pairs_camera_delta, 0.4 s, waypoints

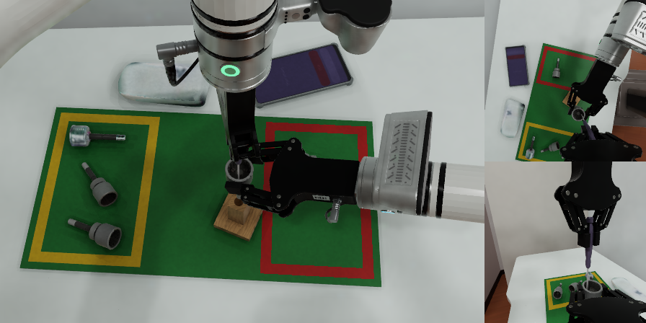R 0 13 634, -93 -7 37, 23 -88 41, 33. L -5 -18 548, 0 43 90, 22 88 -42, 10. Camera 763, 0 -42 -91

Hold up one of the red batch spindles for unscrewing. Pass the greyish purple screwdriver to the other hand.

R: position x=+0 y=+0 z=+0 rotation rx=+0.6 ry=-0.2 rz=+0.1 grip=-32 | L: position x=+0 y=+0 z=+0 rotation rx=-0.1 ry=-20.3 rz=-43.5 grip=-10
